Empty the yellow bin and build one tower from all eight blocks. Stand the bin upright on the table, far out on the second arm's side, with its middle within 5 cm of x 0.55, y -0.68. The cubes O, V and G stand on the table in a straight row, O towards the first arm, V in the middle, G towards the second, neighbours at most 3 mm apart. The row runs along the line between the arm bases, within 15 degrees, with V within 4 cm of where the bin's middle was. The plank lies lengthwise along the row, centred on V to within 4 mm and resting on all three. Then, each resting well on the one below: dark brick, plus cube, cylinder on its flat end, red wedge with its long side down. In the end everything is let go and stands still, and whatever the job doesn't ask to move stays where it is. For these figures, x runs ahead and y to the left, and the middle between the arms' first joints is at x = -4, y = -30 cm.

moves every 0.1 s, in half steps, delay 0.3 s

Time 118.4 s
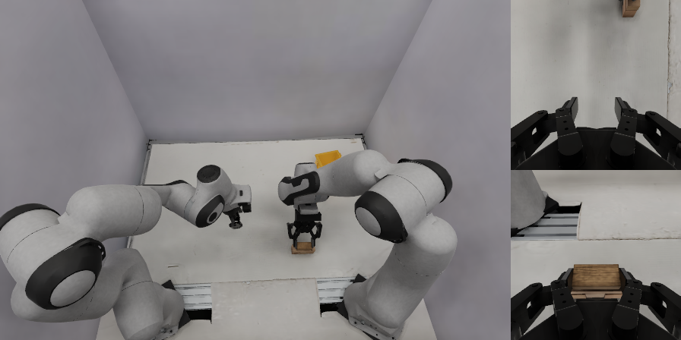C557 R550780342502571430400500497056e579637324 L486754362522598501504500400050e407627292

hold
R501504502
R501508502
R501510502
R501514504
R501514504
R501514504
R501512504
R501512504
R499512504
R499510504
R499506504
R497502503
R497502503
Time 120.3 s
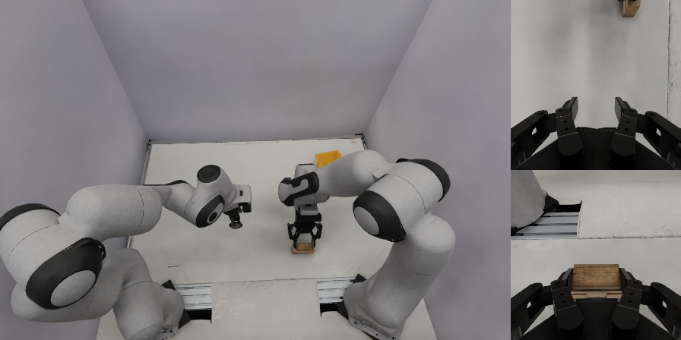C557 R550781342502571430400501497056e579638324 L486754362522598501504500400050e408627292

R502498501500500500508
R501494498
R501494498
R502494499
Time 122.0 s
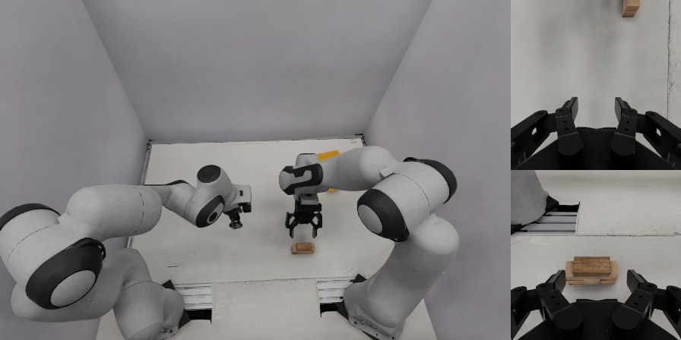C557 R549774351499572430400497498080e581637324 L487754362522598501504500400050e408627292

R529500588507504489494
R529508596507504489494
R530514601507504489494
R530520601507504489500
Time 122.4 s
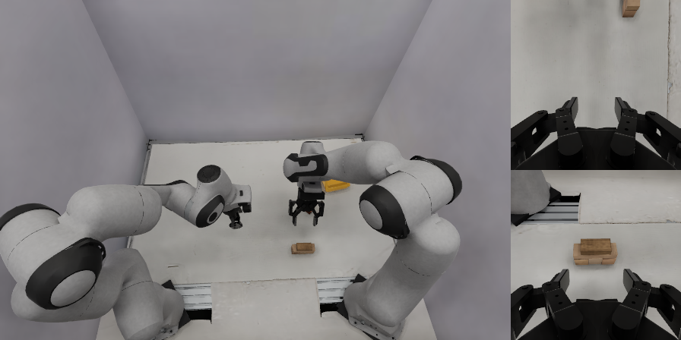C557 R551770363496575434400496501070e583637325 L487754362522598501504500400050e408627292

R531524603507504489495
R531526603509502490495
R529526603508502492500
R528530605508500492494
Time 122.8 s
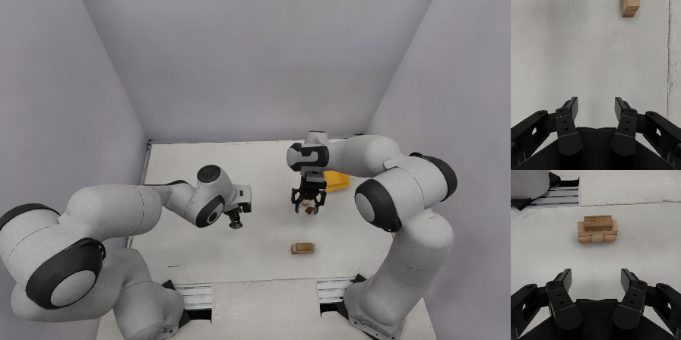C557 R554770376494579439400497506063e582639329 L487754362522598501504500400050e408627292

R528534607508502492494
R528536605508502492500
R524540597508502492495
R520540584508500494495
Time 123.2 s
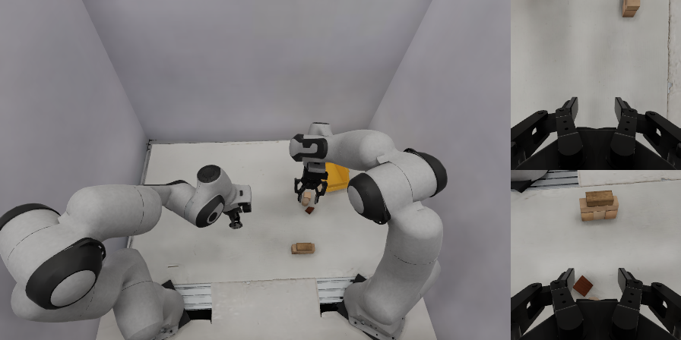C557 R557772390493582443400498510055e580643335 L486754362522598501504500400050e408627292

R514540572507500496500
R511536563507500496500
R507534553505500497500
R505528545
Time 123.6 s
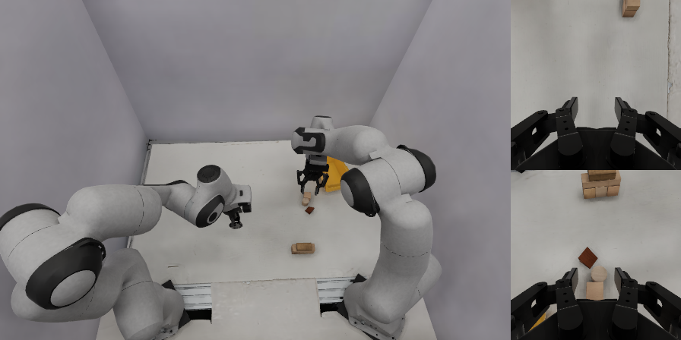C557 R561775402493584447401499512049e579647341 L487754362522598501504500400050e408627292

R502530533505500497500
R500532525
R499534518
R498536516
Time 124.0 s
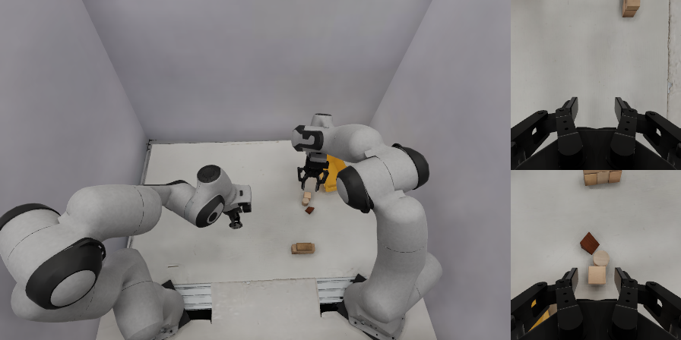C557 R562777407493585448401500512049e578650344 L487754362522598501504500400050e408627292

R498536516
R498530516
R496526515
R496520515
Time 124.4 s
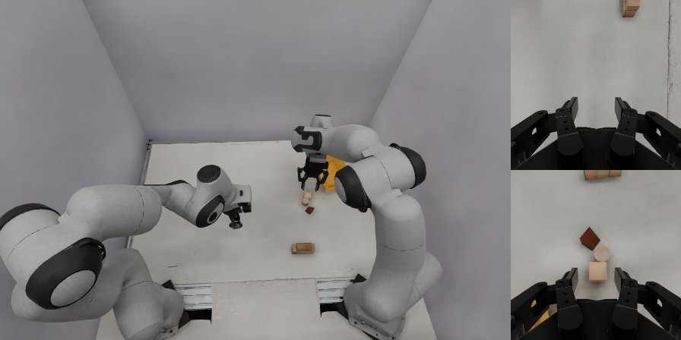C557 R563780408494586449401500512049e577652346 L487754362522598501504500400050e408627292

R496516515
R496516515
R496516514
R497514512
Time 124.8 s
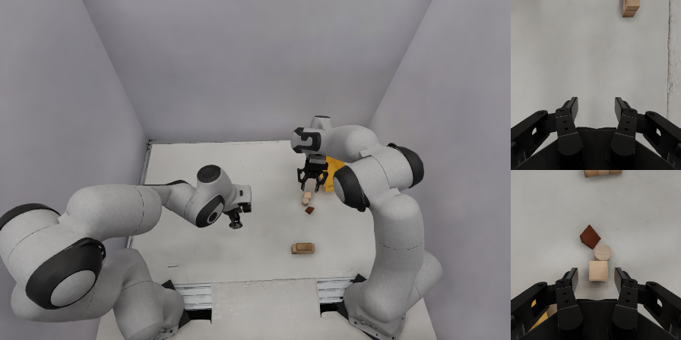C557 R563781408494586449401500512049e577653347 L487754362522598501504500400050e408627292

R498512508
R499508504
hold
hold
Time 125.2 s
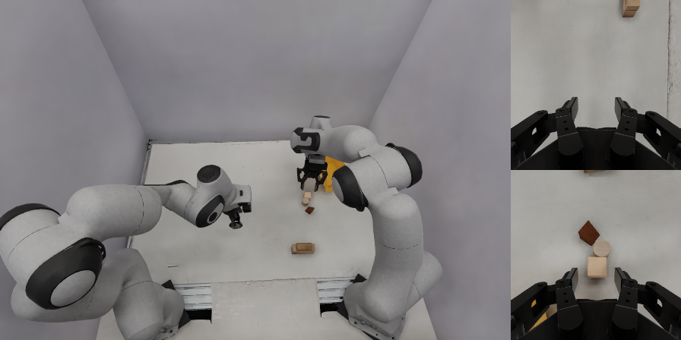C557 R562783410494586450401500512049e576654347 L487754362522598501504500400050e408627292

R501496498
R501494498
R501496498
R501496498
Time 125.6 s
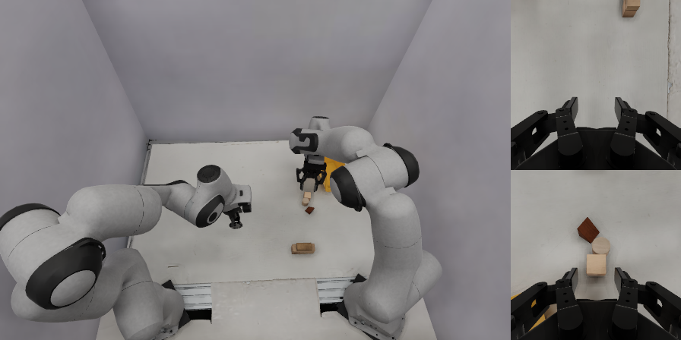C557 R562784410495586450401501512049e575655348 L487754362522598501504500400050e408627292

R501496498
R501496498
R499496498
R499496498
R499496498
R499496498
R499496496
R499496496
R501498496
R501498496
R501500496
R502500494
R501510490500502500500
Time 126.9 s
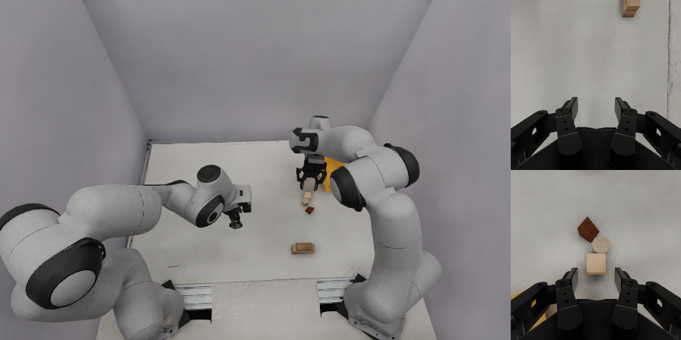C557 R562783410494587450401501512049e575654348 L487754362522598501504500400050e408627292

R500518485
R498524483
R497522489
R496524493502502501500
R495524495
R495526497
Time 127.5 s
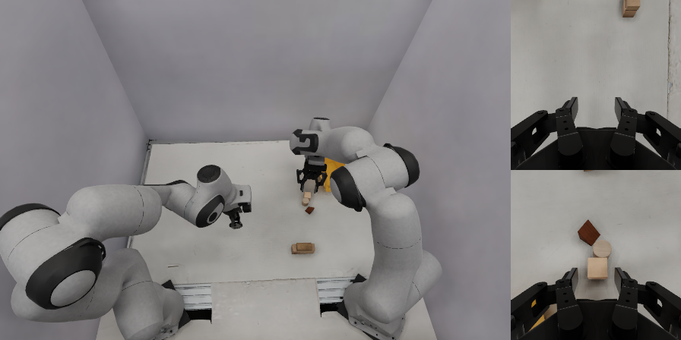C557 R563785408494586449401501513049e575654347 L487754362522598501504500400050e408627292

R497528497
R497528497504502499500
R496526501
R495522503
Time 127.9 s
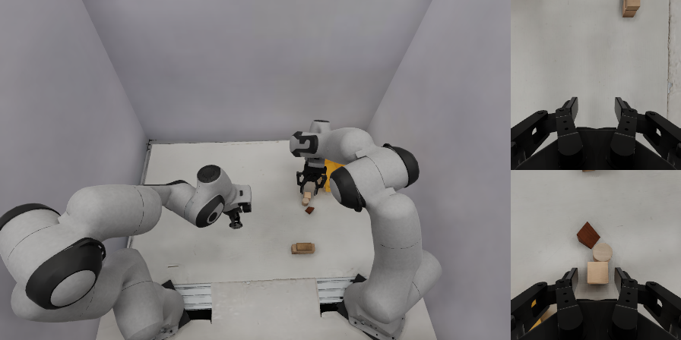C557 R562786406493585449401501514049e575654347 L487754362522598501504500400050e408627292

R497518505
R496516507
R496516507
R497514505
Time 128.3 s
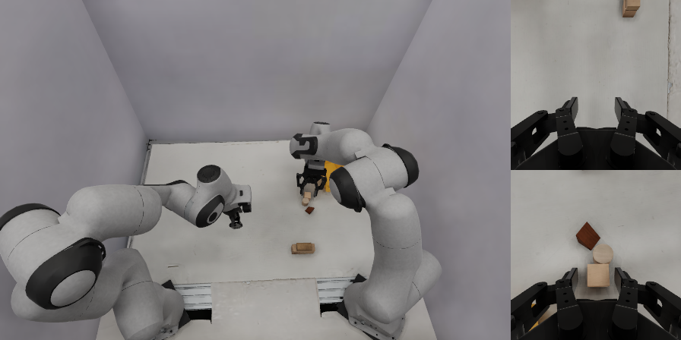C557 R562788405493586449401500514049e575654347 L487754362522598501504500400050e408627292

R497512503
R499508502
R501504502
hold
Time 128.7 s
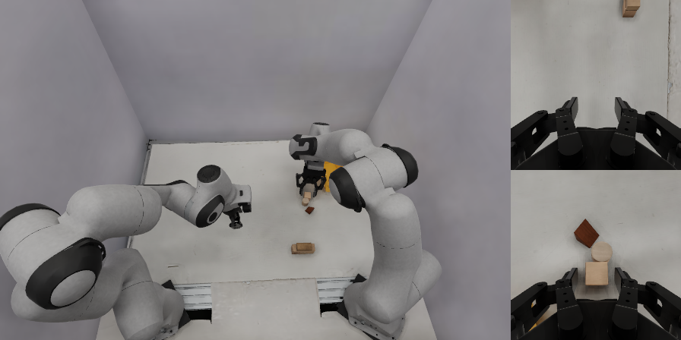C557 R562789406493586450401500514049e574655347 L487754362522598501504500400050e408627292

R499498502
R499496504
R499496504
R499496502
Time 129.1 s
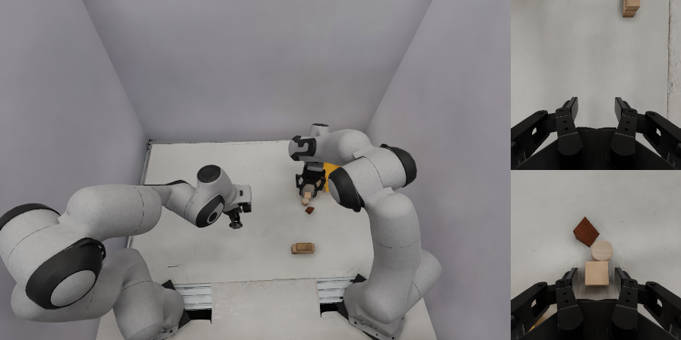C557 R562790406493587450401501514049e574655348 L487754362522598501504500400050e408627292

R499496502
R499496502
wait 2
R502498501500500500460
R502498499500500500460
R502498499500500500460
R501498498500500500464
R501498498500500500472
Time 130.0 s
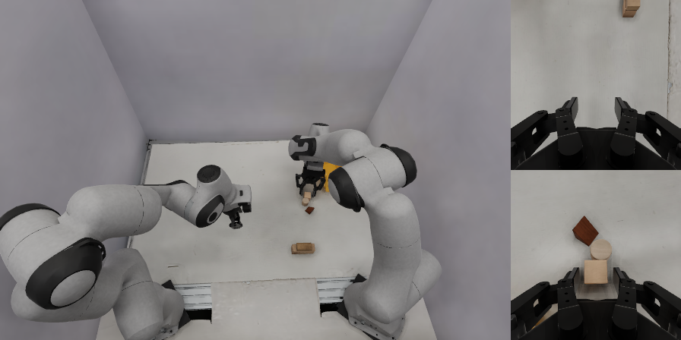C557 R562790406493587451401501514040e574655348 L487754362522598501504500400050e408627292

R501500498498500499472
R501500498498500499472
hold
hold
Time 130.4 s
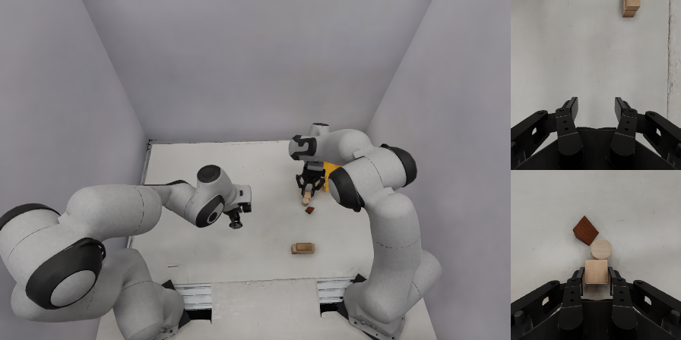C557 R562790407493587451401501515028e574655348 L487754362522598501504500400050e408627292

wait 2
R501478498
R501456498
R501424498
R503396497
R501392463502496499490
R498396429502492499490
R493422399503490497490
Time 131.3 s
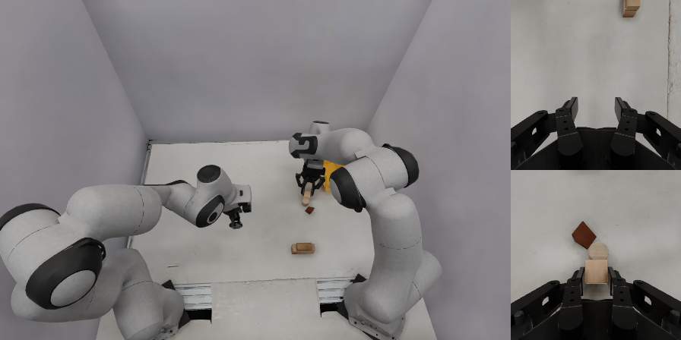C557 R561785406492586450401500515028e575653346 L487754362522598501504500400050e408627292

R490444380501488496490
R493460376501488496490
R496472381503490497490
R499480386505490497490
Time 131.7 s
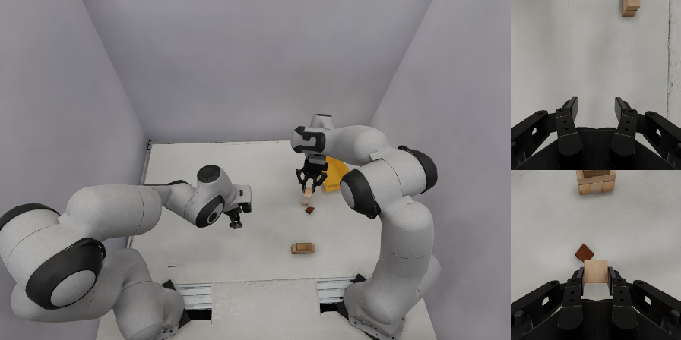C557 R559772401492586450401499514028e579645338 L487754362522598501504500400050e408627292

R498484390507490498490
R497486392508490500490
R493488391508490500490
R493488391508490500490
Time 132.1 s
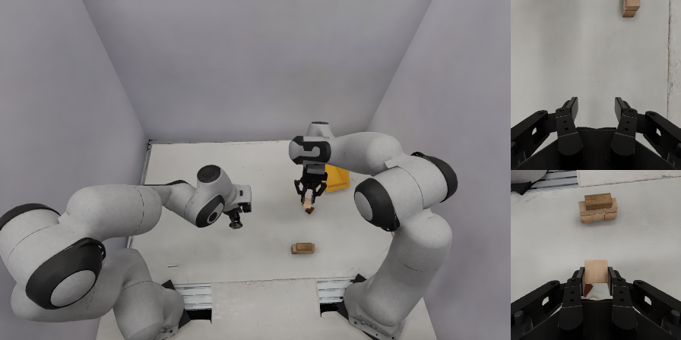C557 R556767385495585447400500509028e583638328 L487754362522598501504500400050e408627292

R491490390509490498490
R491494390509488498490
R491496392510488501490
R492502395510488501490
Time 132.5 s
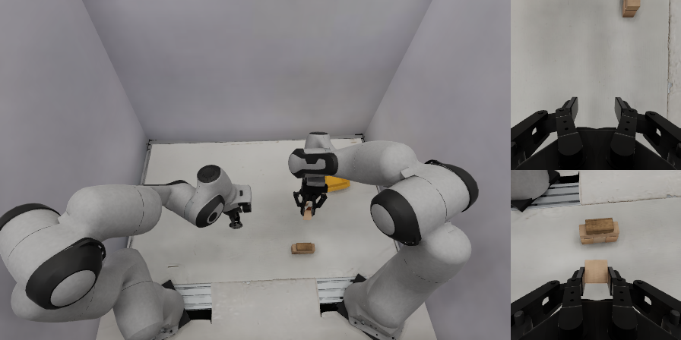C557 R554765370497584446400500506028e588633319 L487754362522598501504500400050e408627292

R494508403510490501490
R497510417508492500490
R500510438508492500490
R501520455508494500490
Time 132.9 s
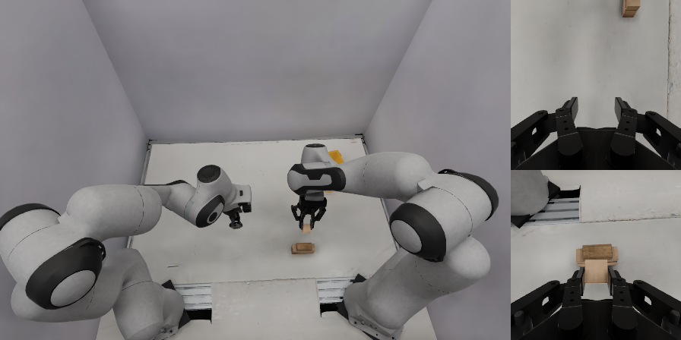C557 R551764355500585447400500502028e593630311 L487754362522598501504500400050e408627292

R502526468508496502490
R501530473508496502490
R500528477506496502490
R498526483506498502490
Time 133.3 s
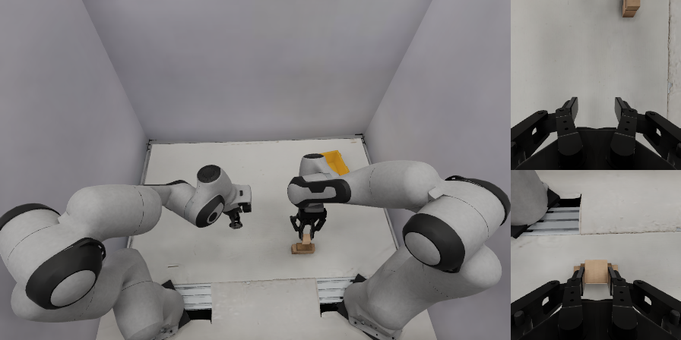C557 R550765346501585447400501499028e597629306 L487754362522598501504500400050e408627292

R495528488506498502490
R494530492
R494532492
R496532493
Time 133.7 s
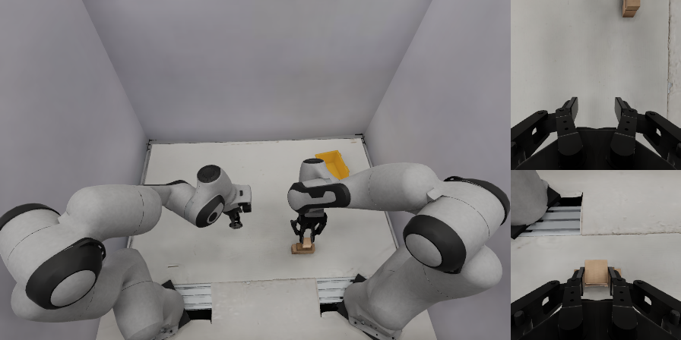C557 R551768344502585448400501498028e596629306 L487754362522598501504500400050e408627292

R496528493
R496524493
R495520495
R495516495503496505490
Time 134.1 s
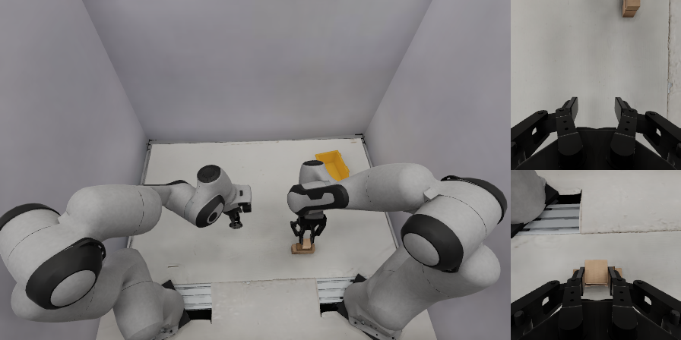C557 R551770344502586449400502499028e595629307 L487754362522598501504500400050e408627292

R495514495503496505490
R495514495503496505490
R495514495
R497510495
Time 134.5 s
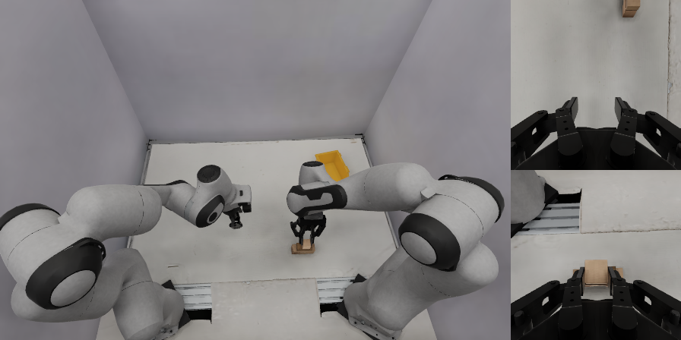C557 R551771344502586449400502499028e595629308 L487754362522598501504500400050e408627292

R499506498
hold
hold
hold
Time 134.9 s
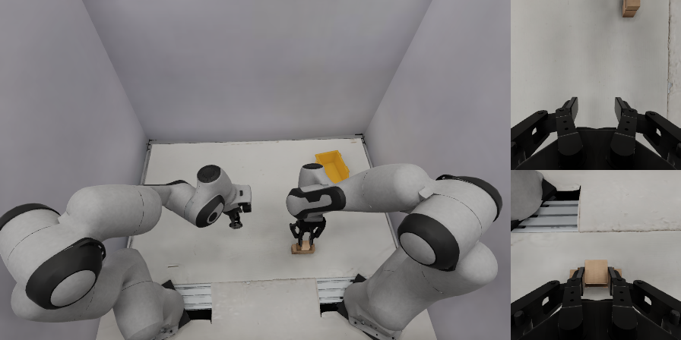C557 R550773343502586450400500497028e594629308 L487754362522598501504500400050e408627292

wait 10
R501500502
R499504502
R499506502
R499508502
R499508502
R501508502
R501508502
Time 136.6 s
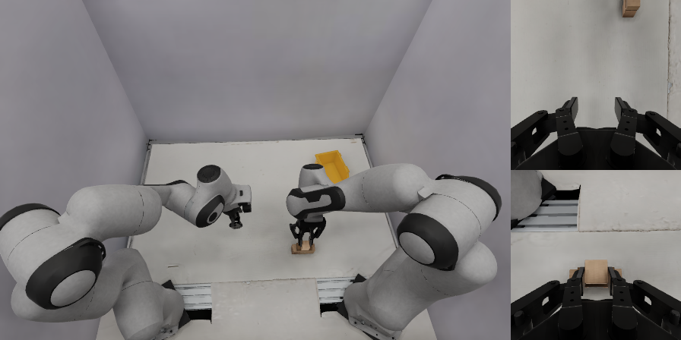C557 R550773343501586450400500497028e594629308 L487754362522598501504500400050e408627292

R501508502
R501508502
R499506502
R499504502
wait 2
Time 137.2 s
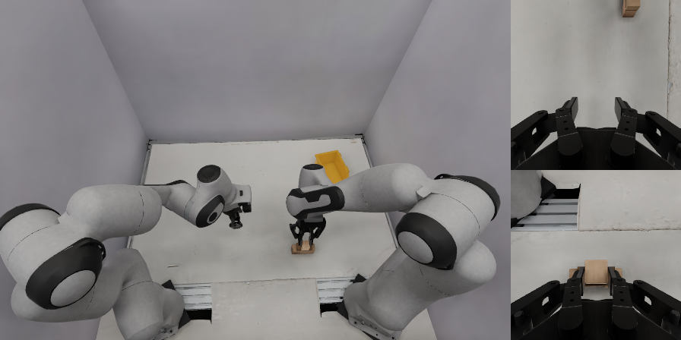C557 R550774343501587450400500497028e593630308 L487754362522598501504500400050e408627292

hold
hold
hold
hold
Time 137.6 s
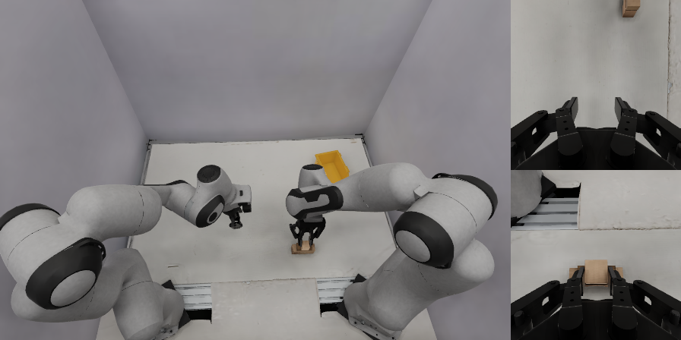C557 R550774344502587450400500497028e593630309 L487754362522598501504500400050e408627292

hold
R501500498500500500522
R501500498500500500522
R501500498500500500522
R501500498500500500514
R501500498500500500506
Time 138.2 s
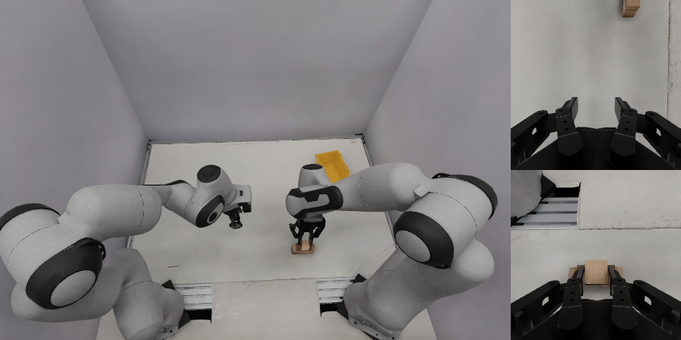C557 R550774344501587450400500497032e593630309 L487754362522598501504500400050e408627292

R501500498
R501500498
R501500498
R501500498
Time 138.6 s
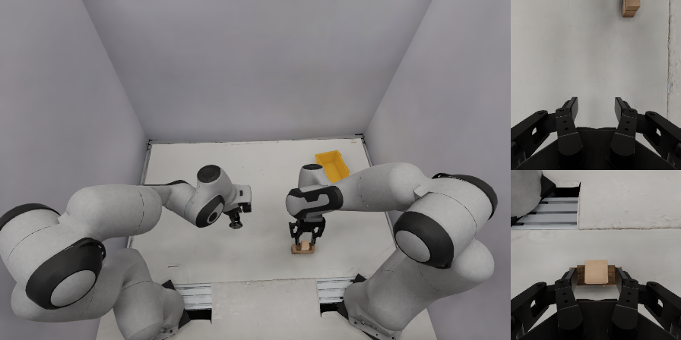C557 R550774344501587450400500497050e593630309 L487754362522598501504500400050e408627292

R501500498
R501500498
R501500498
R500480508
R499462518
R500440533
R503420544
R513428570504492499500
R522444589509484498500
R526464581509482496500
R532486585509476496500
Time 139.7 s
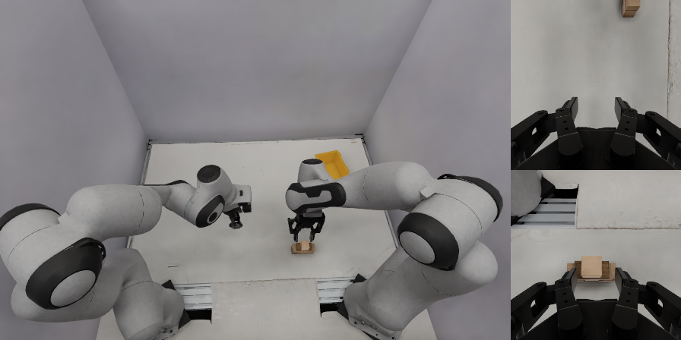C557 R548769347500587450400498496050e595629308 L487754362522598501504500400050e408627292

R533504589509472496500
R534514600509470496500
R534526608512470495500
R532532614514470495500
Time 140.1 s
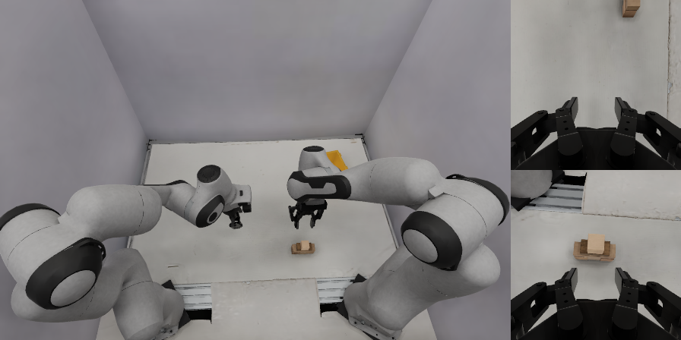C557 R550763359501590456401496489050e596629308 L487754362522598501504500400050e408627292

R532536616516468496500
R530540615515468498500
R530542615515468498500
R528542613513470497500
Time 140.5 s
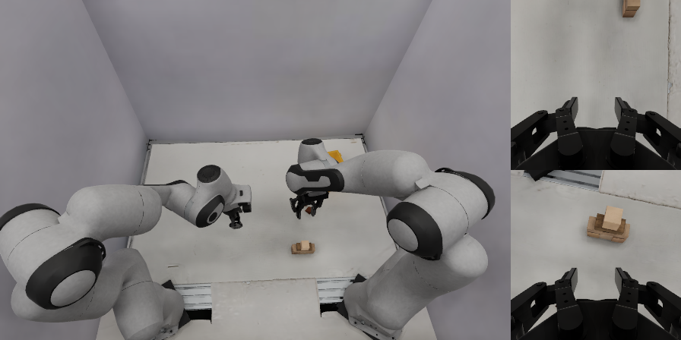C557 R553766371506592462403496475050e591631313 L487754362522598501504500400050e408627292

R525532587510478494500
R523532578510480494500
R521532572510480494500
R521530570509482496500
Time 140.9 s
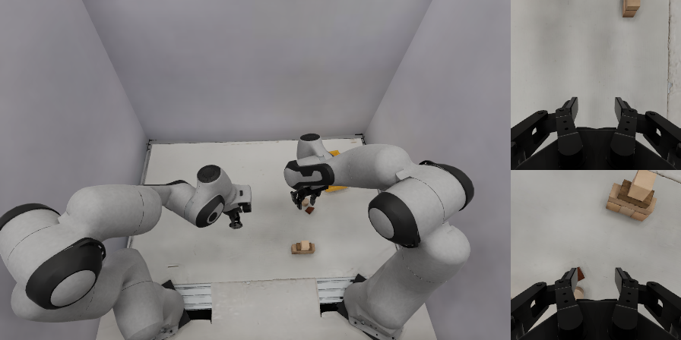C557 R555771385508595469408496462050e585634320 L487754362522598501504500400050e408627292

R521528563509484496500
R520524557507486496500
R519518546507488496500
R515518537505490495500
